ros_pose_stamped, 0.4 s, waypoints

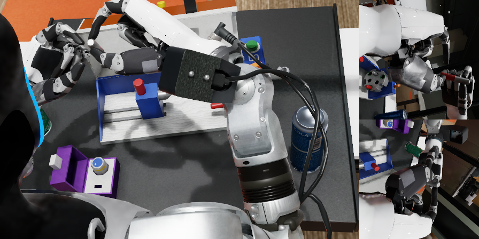R 288 31 315, -11 97 -23, 85 21 49, 10, tips 10 91 180, 0 117 179, -11 83 117, -28 85 117, -46 87 119. L 303 61 282, -16 -90 41, -87 -7 -49, 23, tips 6 -83 183, -4 -124 180, -16 -83 118, -33 -83 117, -51 -87 118. Camera -117 -199 740, 55 19 -81, 11 -98 -16
right_pose: {position: {x: 0.2881, y: 0.0308, z: 0.3151}, orientation: {x: -0.351, y: -0.701, z: -0.519, w: 0.340}}
right_gripper: {position: 0.0101}
right_thumb: {thumb_x: 0.0105, thumb_y: 0.0907, thumb_z: 0.1803}
right_index: {index_x: -0.0001, index_y: 0.1165, index_z: 0.1795}
right_middle: {middle_x: -0.0107, middle_y: 0.0825, middle_z: 0.1166}
right_ring: {ring_x: -0.0280, ring_y: 0.0846, ring_z: 0.1169}
right_little: {little_x: -0.0460, little_y: 0.0872, little_z: 0.1191}
left_pose: {position: {x: 0.3033, y: 0.0608, z: 0.2819}, orientation: {x: 0.221, y: -0.498, z: 0.697, w: 0.467}}
left_gripper: {position: 0.0234}
left_thumb: {thumb_x: 0.0060, thumb_y: -0.0830, thumb_z: 0.1829}
left_index: {index_x: -0.0041, index_y: -0.1240, index_z: 0.1797}
left_middle: {middle_x: -0.0156, middle_y: -0.0834, middle_z: 0.1177}
left_ring: {ring_x: -0.0330, ring_y: -0.0833, ring_z: 0.1169}
left_little: {little_x: -0.0508, little_y: -0.0871, little_z: 0.1179}

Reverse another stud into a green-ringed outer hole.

right_pose: {position: {x: 0.2834, y: 0.0327, z: 0.3188}, orientation: {x: -0.341, y: -0.697, z: -0.525, w: 0.349}}
right_gripper: {position: 0.0000}
right_thumb: {thumb_x: 0.0105, thumb_y: 0.0904, thumb_z: 0.1804}
right_middle: {middle_x: -0.0107, middle_y: 0.0826, middle_z: 0.1165}
left_pose: {position: {x: 0.2990, y: 0.0407, z: 0.2883}, orientation: {x: 0.206, y: -0.494, z: 0.695, w: 0.480}}
left_gripper: {position: 0.0297}
left_thumb: {thumb_x: 0.0060, thumb_y: -0.0834, thumb_z: 0.1828}
left_index: {index_x: -0.0041, index_y: -0.1238, index_z: 0.1796}
left_ring: {ring_x: -0.0330, ring_y: -0.0833, ring_z: 0.1168}
